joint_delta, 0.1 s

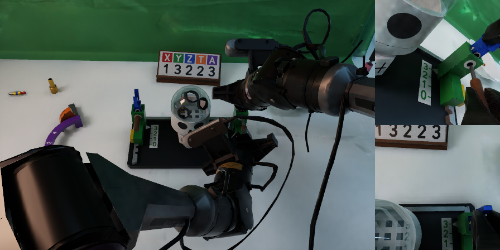R joints 31 114 -84 -36 32 56, 478 -91 107, 64 2 -77, 3 -100 0, 7. L joints -58 131 -75 -60 -47 -8, 414 -87 66, 91 -26 -31, 0 -77 64, 10. Camera 17 30 537, 67 -1 -75, 1 -100 3

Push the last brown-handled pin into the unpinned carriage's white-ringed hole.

R500500500500500500493 L504501495499503505490
